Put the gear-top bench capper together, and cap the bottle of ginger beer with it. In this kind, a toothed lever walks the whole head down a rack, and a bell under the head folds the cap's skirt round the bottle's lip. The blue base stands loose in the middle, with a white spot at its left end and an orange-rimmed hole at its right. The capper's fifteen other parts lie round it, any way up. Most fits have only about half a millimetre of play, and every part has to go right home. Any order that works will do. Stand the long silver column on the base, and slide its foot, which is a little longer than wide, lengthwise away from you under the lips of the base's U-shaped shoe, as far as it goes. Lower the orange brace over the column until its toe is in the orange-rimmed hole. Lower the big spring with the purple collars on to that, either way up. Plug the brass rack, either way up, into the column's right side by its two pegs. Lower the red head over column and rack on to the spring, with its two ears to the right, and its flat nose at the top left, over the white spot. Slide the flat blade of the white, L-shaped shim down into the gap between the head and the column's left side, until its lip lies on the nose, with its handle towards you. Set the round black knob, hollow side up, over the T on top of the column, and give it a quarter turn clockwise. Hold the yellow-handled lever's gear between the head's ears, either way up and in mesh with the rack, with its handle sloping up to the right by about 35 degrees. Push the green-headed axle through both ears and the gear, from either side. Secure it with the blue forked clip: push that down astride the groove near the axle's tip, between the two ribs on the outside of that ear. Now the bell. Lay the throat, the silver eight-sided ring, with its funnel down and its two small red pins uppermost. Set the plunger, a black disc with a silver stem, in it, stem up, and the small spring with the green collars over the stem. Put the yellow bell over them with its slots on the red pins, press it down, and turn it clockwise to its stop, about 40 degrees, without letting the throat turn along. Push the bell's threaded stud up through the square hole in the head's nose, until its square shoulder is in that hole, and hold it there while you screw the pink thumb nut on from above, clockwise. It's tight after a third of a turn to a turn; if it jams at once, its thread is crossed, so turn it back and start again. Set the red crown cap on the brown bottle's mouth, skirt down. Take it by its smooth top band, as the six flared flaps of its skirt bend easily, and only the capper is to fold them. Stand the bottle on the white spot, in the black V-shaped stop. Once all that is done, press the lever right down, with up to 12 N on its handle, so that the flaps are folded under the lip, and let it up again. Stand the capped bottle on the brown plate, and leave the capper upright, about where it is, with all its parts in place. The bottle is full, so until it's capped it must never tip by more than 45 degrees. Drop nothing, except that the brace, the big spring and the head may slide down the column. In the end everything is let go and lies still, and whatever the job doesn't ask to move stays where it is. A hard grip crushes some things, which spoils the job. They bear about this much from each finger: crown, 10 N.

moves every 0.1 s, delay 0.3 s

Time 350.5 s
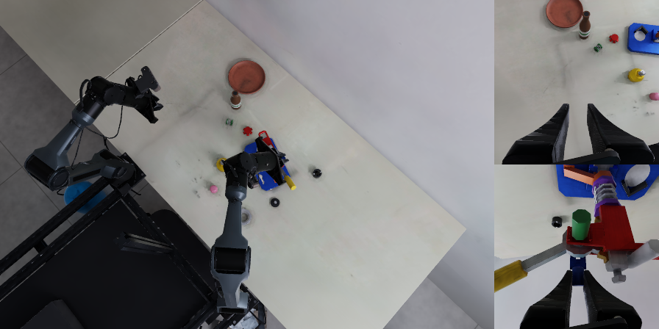C575 R531784334562573528458502591013 L430770377540588523552499414023

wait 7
R499502501500500500507
R498504501
R499506501
R499507501
R500508501
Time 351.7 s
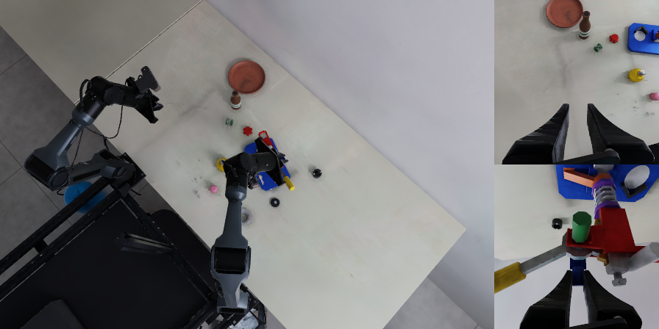C575 R531785334562573528458501591014 L430770377540588523552499414023

R500507500
R501506500
R501505500
R501503501
R501503501
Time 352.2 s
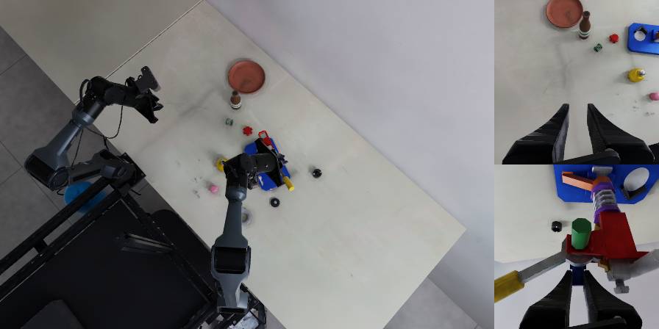C575 R531787334562574528459500591014 L430770377540588523552499414023

R501502500
R501502500
hold
hold
hold
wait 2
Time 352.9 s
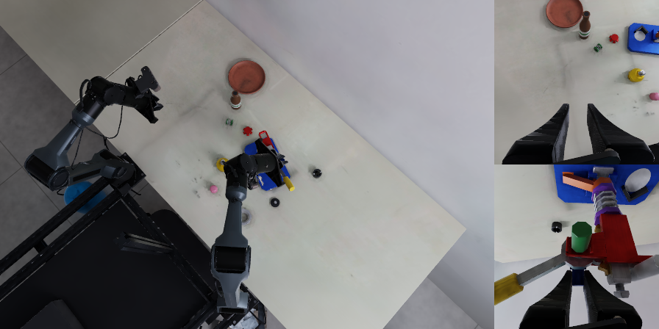C575 R531788334562574528459501591014 L430770377540588523552499414023

R500500500500500500514
R500500500500500500510
hold
R500498501
R500497501
R500497501
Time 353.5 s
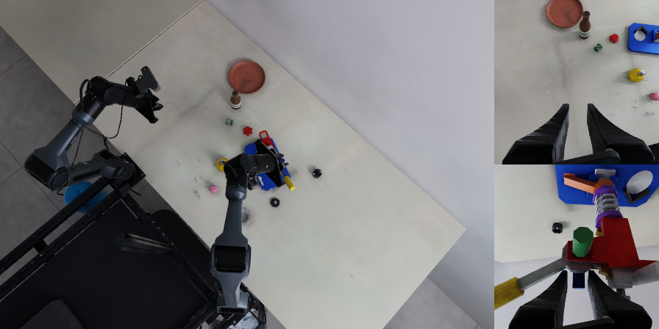C575 R531789333562574527459502591024 L430770377540588523552499414023

R494490497
R488483494
R483477492
R482473489
R488479492
R494486495
R498492497
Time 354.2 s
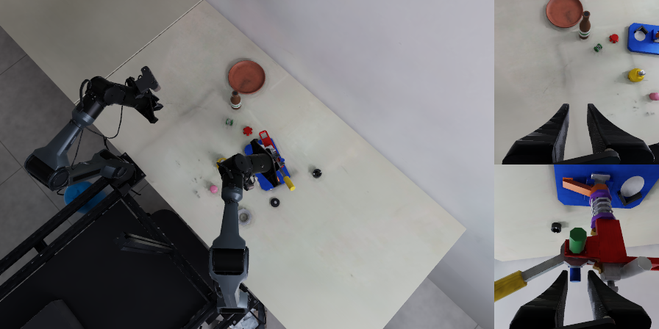C575 R527785333562573528457502590024 L430770377540588523552499414023

R500493497
R500493498
R500494498
R500496499
hold
